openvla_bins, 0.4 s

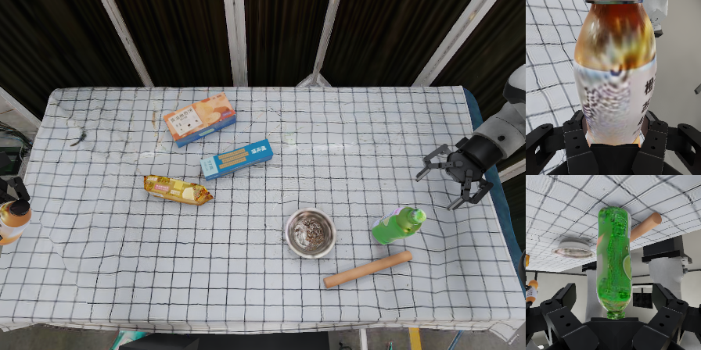R 402 43 734, -69 70 19, 65 71 -27, 85. L -563 113 696, 27 87 42, -40 50 -77, 54. Camera 852, 1 -36 -93

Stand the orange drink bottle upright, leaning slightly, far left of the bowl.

128 128 128 128 128 128 255 153 165 107 119 207 166 43
